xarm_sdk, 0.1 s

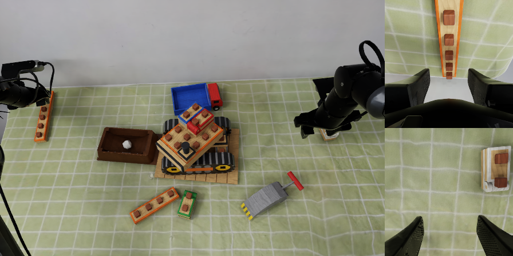R 390 -280 93, 11 0 -99, 9 -100 1, 57. L 533 509 67, 49 7 -87, -14 99 0, 54. Camera 13 -3 711, 54 5 -84, 1 -100 -5
right.set_servo_cartesian([390.4, -279.9, 92.7, 179.3, -6.1, 5.3])
right.set_gripper_position(487)
left.set_servo_cartesian([532.7, 509.5, 66.5, -180.0, 29.5, -172.1])
left.set_gripper_position(461)

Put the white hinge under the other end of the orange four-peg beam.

right.set_servo_cartesian([420.7, -307.7, 86.9, 179.9, -8.8, 7.2])
right.set_gripper_position(486)
left.set_servo_cartesian([532.6, 509.6, 66.6, -179.9, 29.5, -172.0])
left.set_gripper_position(465)
